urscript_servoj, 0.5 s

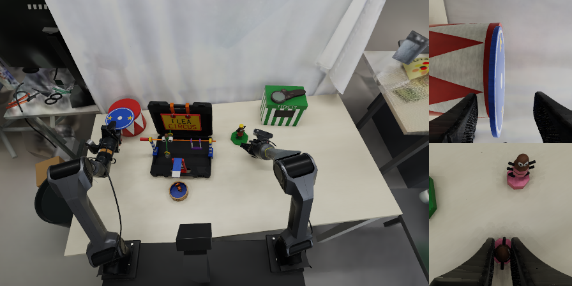R joints 10 116 -60 -51 25 87, 420 -268 32, 44 -23 -87, -47 -89 0, 14. L joints 19 124 -52 24 -63 -99, 513 385 137, 99 -6 -10, 10 -1 100, 52. Camera -112 -33 950, 54 -3 -84, -5 -100 0
servoj([0.1734, 2.0171, -1.0488, -0.8941, 0.4435, 1.5249]) # right
rq_move(219) # right
servoj([0.3342, 2.1625, -0.9123, 0.4115, -1.1065, -1.7342]) # left
rq_move(123) # left

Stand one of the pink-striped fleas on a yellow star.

rq_move(242) # right
servoj([0.3157, 2.2355, -0.9650, 0.3865, -1.1599, -1.7184]) # left
rq_move(189) # left
